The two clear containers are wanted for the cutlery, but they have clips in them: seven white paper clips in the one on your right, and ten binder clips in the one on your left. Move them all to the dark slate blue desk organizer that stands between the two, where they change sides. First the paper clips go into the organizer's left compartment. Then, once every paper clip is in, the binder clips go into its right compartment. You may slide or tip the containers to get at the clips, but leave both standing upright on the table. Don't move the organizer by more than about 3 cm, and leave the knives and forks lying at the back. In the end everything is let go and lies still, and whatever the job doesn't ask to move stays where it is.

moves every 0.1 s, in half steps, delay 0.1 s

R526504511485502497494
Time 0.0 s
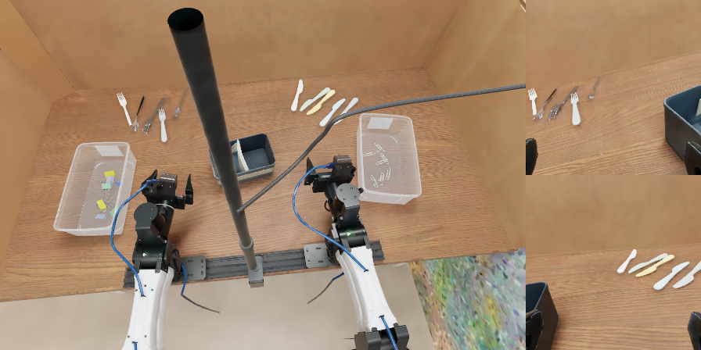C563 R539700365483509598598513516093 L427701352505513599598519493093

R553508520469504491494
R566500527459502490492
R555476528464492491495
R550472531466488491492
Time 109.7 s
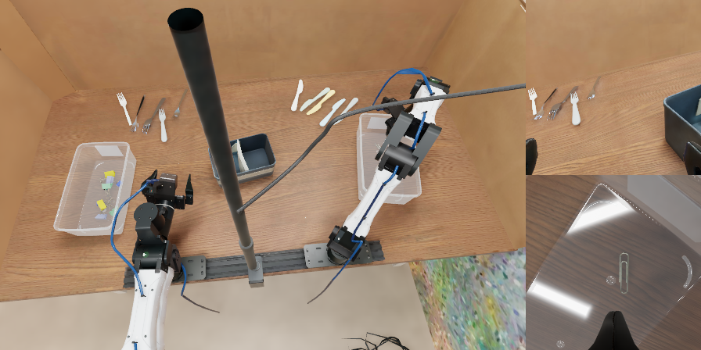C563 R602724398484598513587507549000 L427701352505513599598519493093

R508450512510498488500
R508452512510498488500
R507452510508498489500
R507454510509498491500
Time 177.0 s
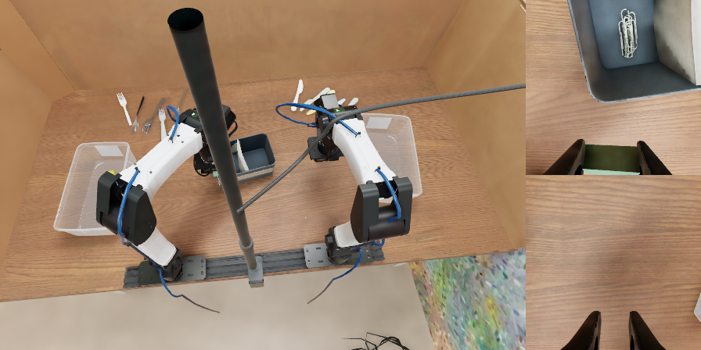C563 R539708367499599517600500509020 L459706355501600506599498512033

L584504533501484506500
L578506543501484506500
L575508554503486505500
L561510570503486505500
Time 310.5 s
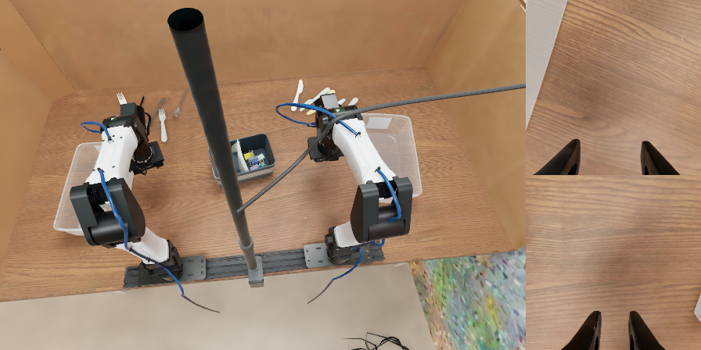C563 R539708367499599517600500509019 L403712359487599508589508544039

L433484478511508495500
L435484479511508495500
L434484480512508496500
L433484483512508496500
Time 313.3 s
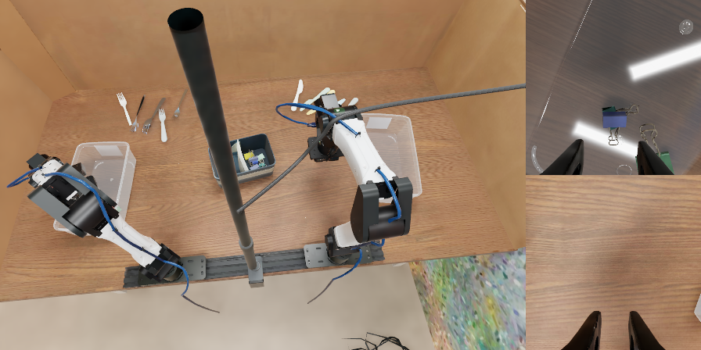C563 R539708367499599517600500509019 L353733344491599514588501548035

L505502506505502497500
L506502508505502497500
L506500508505502497500
L505500506505502497500
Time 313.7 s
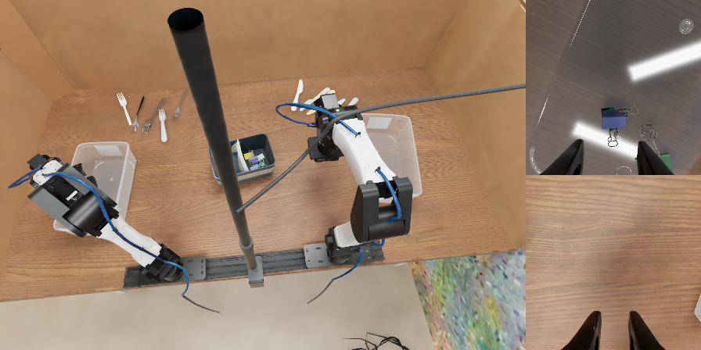C563 R539708367499599517600500509019 L353733344491599514588501548035

L505498504
L502498504
hold
hold
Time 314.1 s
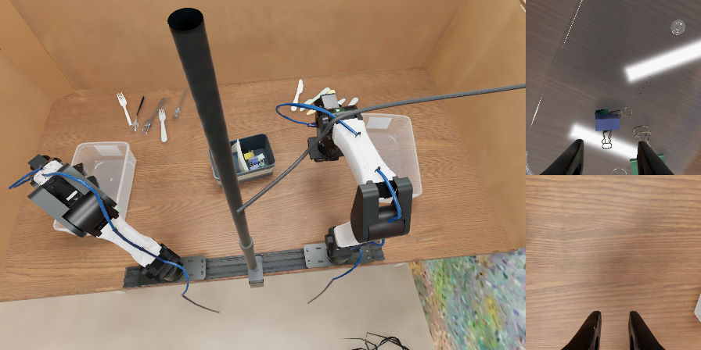C563 R539708367499599517600500509019 L354734344493598516588499547035

hold
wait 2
L496528500
L492558502
L500562496
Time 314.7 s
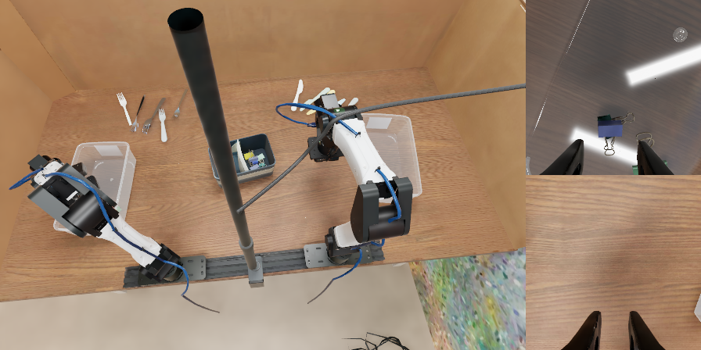C563 R539708367499599517600500509019 L352735345490598518588500547035

L509556491494500492500
L506528495495502496500
L502514499
L504508498
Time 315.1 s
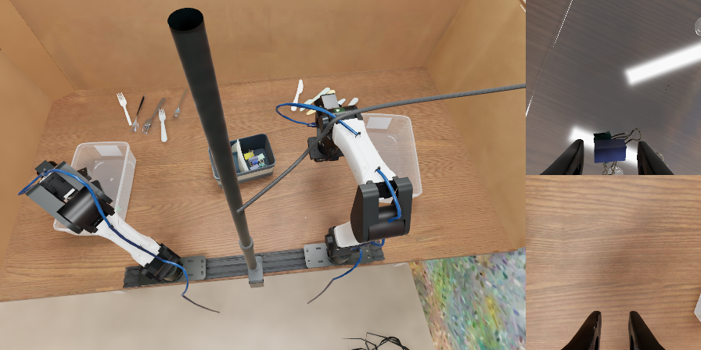C563 R539708367499599517600500509019 L352742345492598517588499547035

L504508498
L504510498
L504508498
L504508498499500498495
L504506498499500498495
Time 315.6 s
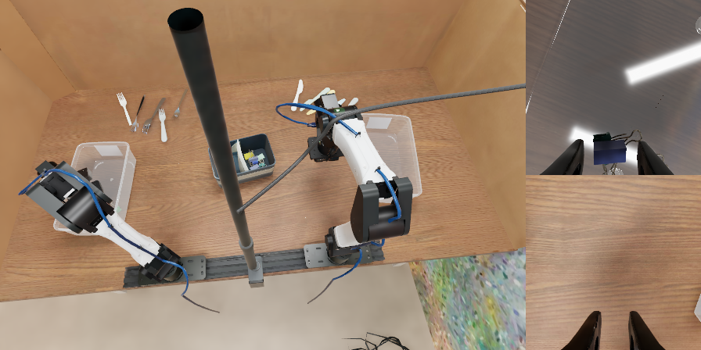C563 R539708367499599517600500509019 L353742345492598517588499547034

L502504499499500498492
L500502500500500500492
L500500500500500500492
L500498500500500500492
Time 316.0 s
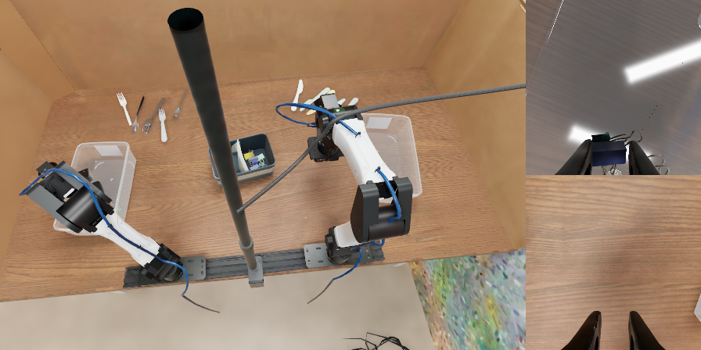C563 R539708367499599517600500509019 L353743345493598516588499547023

L500498500500500500492
L500498500500500500492
L500498500500500500495
L500498500500500500495
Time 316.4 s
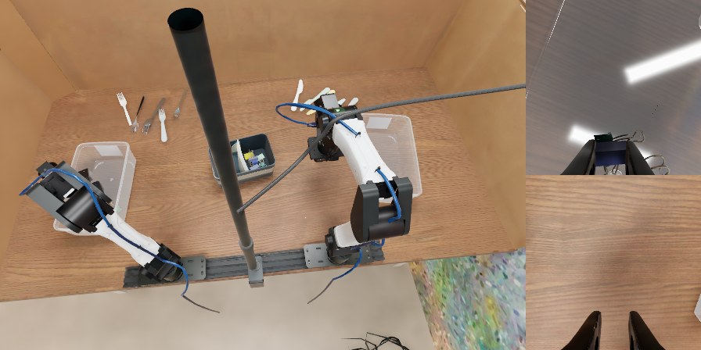C563 R539708367499599517600500509019 L353743345493598516588499547020

L500486500500500500506
L500474500
L496430502
L494386505
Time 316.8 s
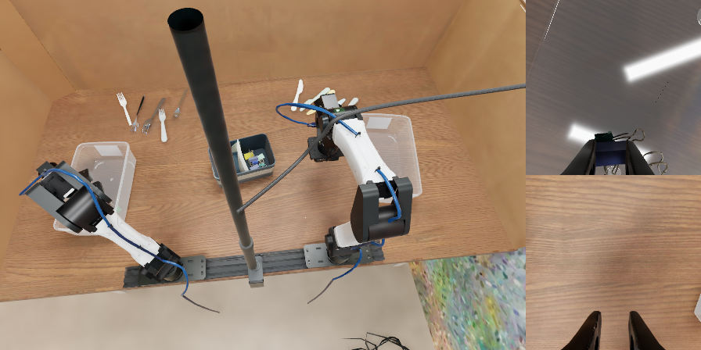C563 R539708367499599517600500509019 L355743343496599514588497547020

L477346516509500513500
L464324525515500520500
L469366523514500518500
L475414517512500514500
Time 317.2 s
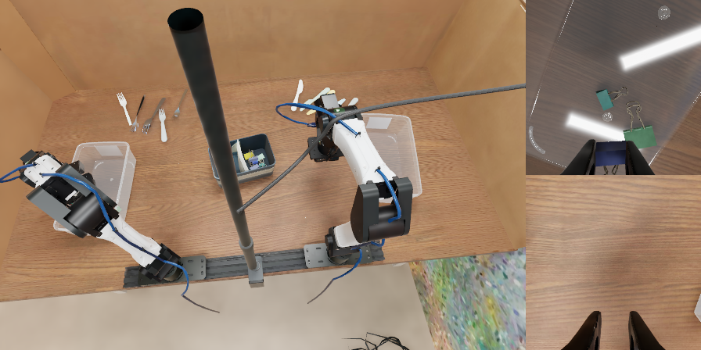C563 R539708367499599517600500509019 L355725343498599512588496547020

L485454510507500510500
L488464508506500508500
L487464509507498510500
L487464509507498510500
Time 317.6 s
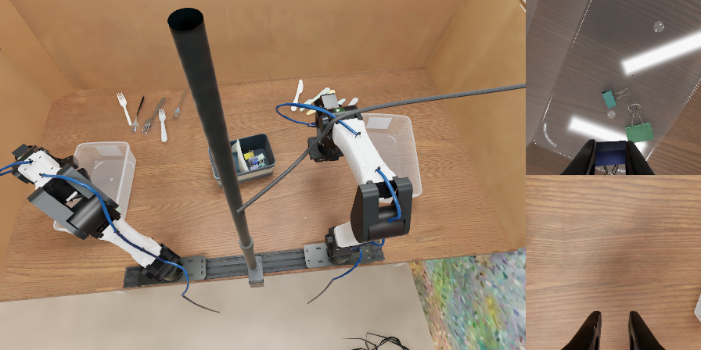C563 R539708367499599517600500509019 L354721343496599513588497547020

L487464509507498510500
L487466509506500508500
L488468508506500508500
L494476505505498506500
L498486501
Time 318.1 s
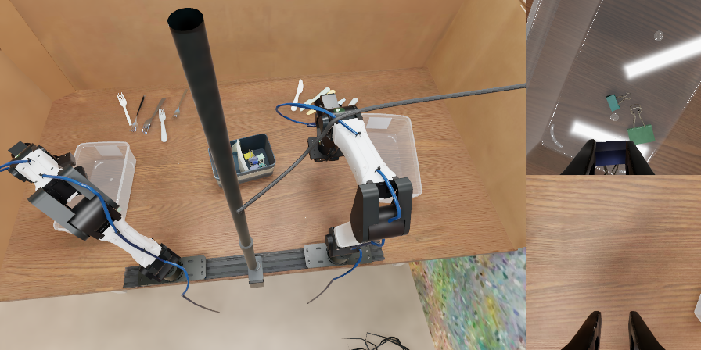C563 R539708367499599517600500509019 L353718345493599516588499547020

L498496501
hold
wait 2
L509476500
L519450502
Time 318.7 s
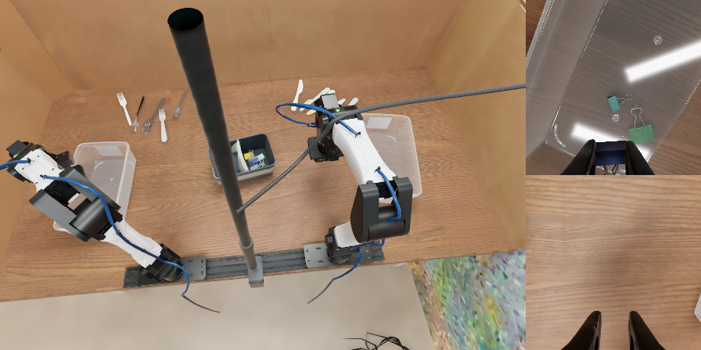C563 R539708367499599517600500509019 L353716344493598516588499547020

L539444507501502502500
L558448513
L580470515503504501500
L593494511
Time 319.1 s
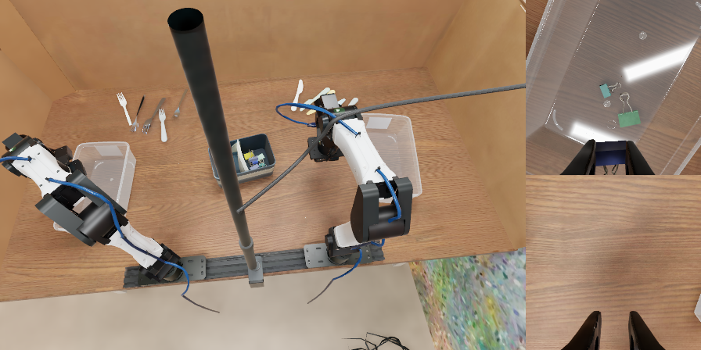C563 R539708367499599517600500509019 L358707345491598518588499547020

L601516500495502491500
L603522499493502490500
L600522498494500492500
L597520497495500494500
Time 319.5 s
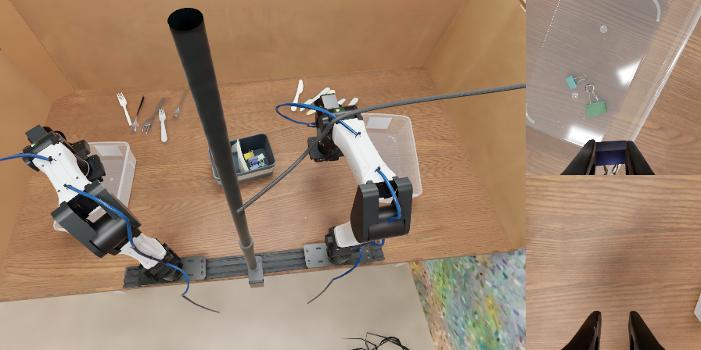C563 R539708367499599517600500509019 L373705347493598520590497544020

L597520495493500495500
L594520494493498495500
L593522493491498496500
L592524491491498496500
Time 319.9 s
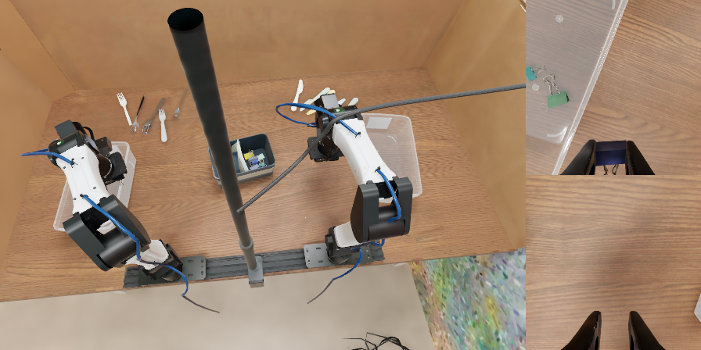C563 R539708367499599517600500509019 L388704349496597522591495541020

L592524491491498496500
L591524489490496498500
L588524488490496498500
L586524487490494498500
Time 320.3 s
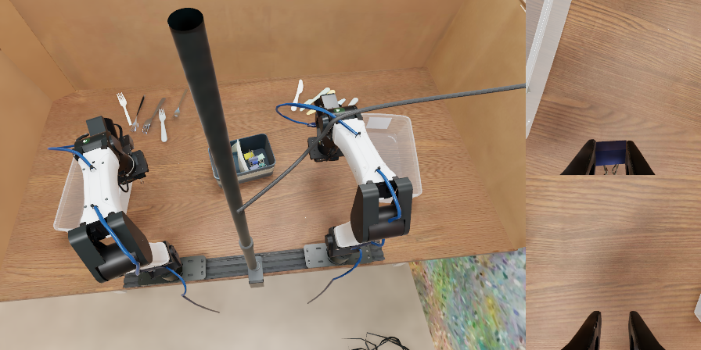C563 R539708367499599517600500509019 L404704351498597523592493538020

L583524487490494498500
L583526487488494499500
L583526487489494501500
L579526488490492503500
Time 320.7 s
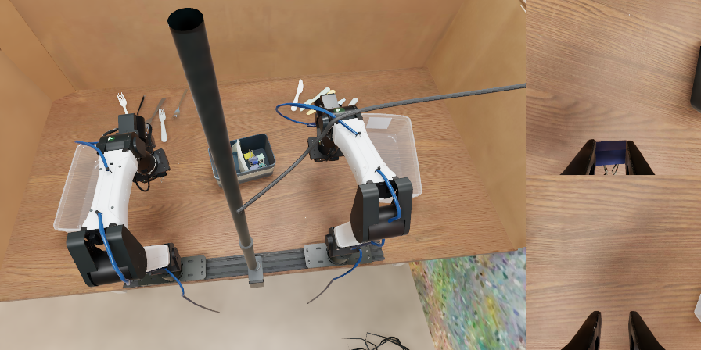C563 R539708367499599517600500509019 L419704352501597523593490535020

L577524488492492502500
L575524488492492502500
L574524491493492504500
L577524496491494505500
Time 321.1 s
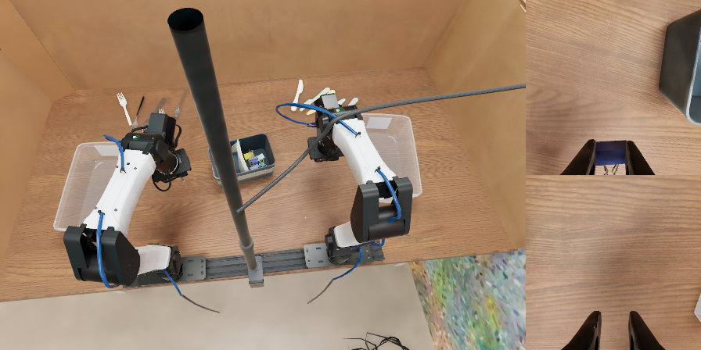C563 R539708367499599517600500509019 L434704352504597523593489534020

L578524503492494506500
L577518510496494505500
L575512515500494504500
L578512521500494504500
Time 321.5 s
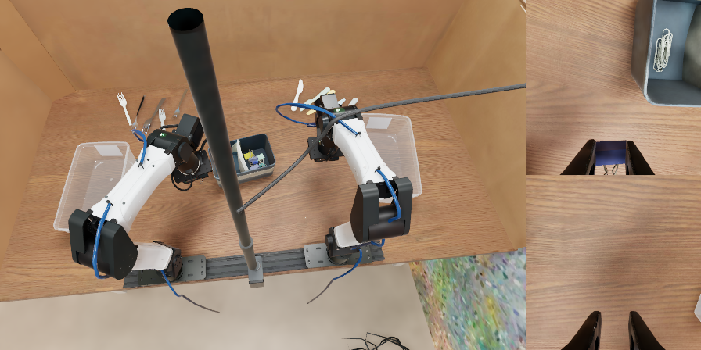C563 R539708367499599517600500509019 L448705351505598520594489533020

L578514521500494504500
L580514524501496506500
L579514527501496506500
L579514531501496506500
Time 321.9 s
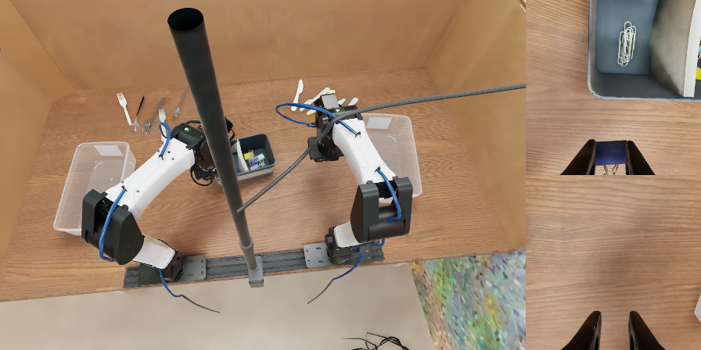C563 R539708367499599517600500509019 L462705354506598520594488532020

L575516536501498506500
L573518541
L565518552501500506500
L558520560501500506500
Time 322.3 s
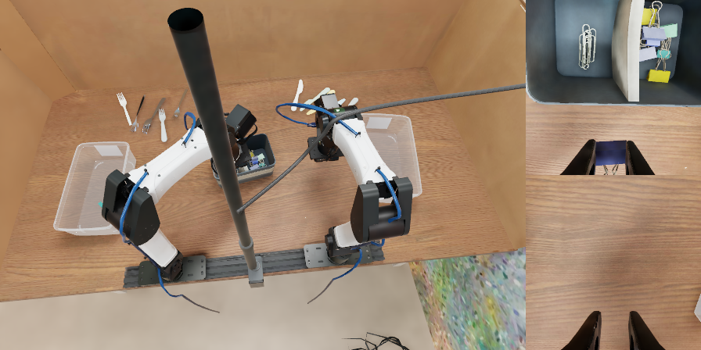C563 R539708367499599517600500509019 L475705360507598520594486532020

L540522569501502506500
L531526574499504507500
L523528576497506508500
L518532579496506506500
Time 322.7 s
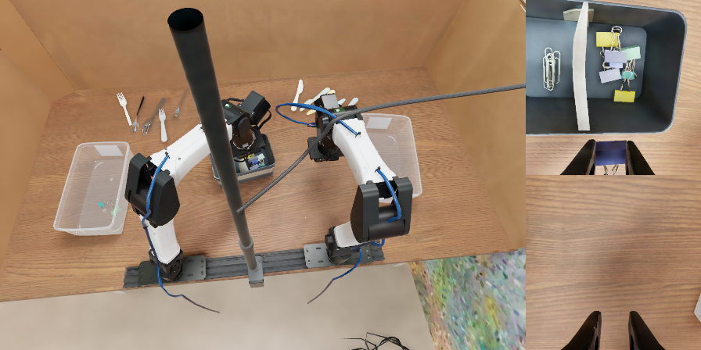C563 R539708367499599517600500509019 L484704372509597523593484532020

L514536580496508506500
L515552573496508506500
L515568564495510507500
L510592542493508508500
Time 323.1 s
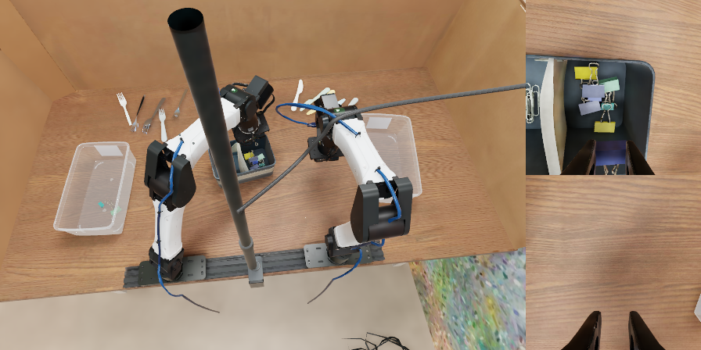C563 R539708367499599517600500509019 L487705385510597524593483532020

L507604528495508507500
L501608511495506507500
L491612491490504512500
L486612485487504514500
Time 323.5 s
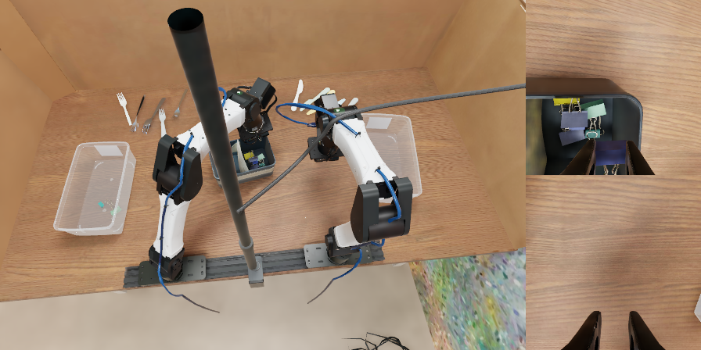C563 R539708367499599517600500509019 L490715392512596526593480529020

L486602485489504513500
L486590485489504513500
L486582485489504513500
L486572485490504512500
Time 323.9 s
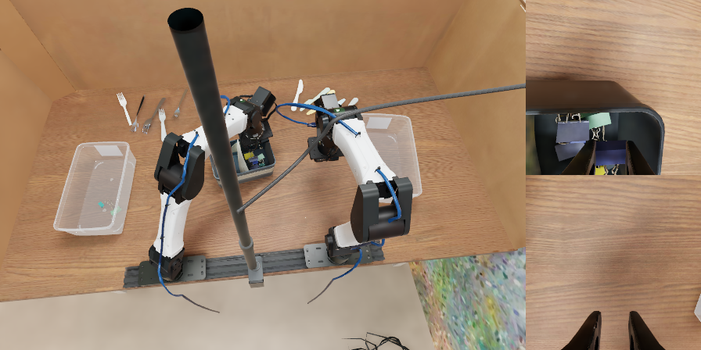C563 R539708367499599517600500509019 L490723392512596525594481529020

L486570485490504512500
L486570485490504512500
L486572485490504512500
L485576483490504512500
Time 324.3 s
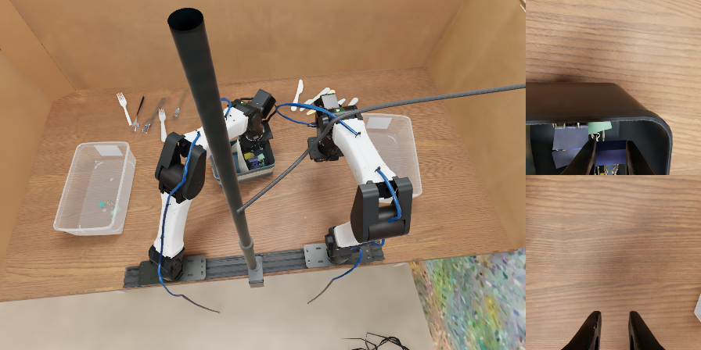C563 R539708367499599517600500509019 L490726392512596525594481529020

L483576484489502513500
L483568484489502513500
L483562484490502512500
L486554485491502509500
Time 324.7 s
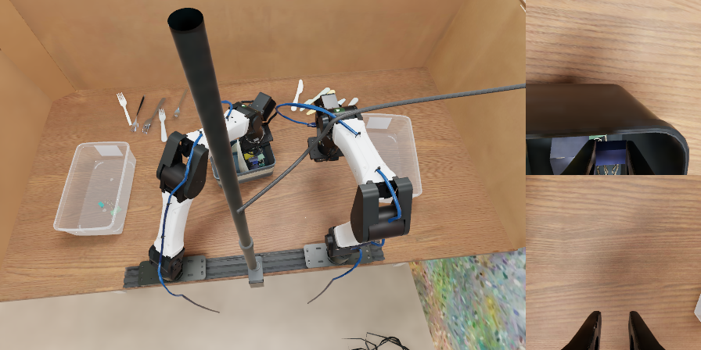C563 R539708367499599517600500509019 L490729392512596525594481529020

L485554483492502511500
L485550483492502511500
L483550484490502512500
L487542489491502509500
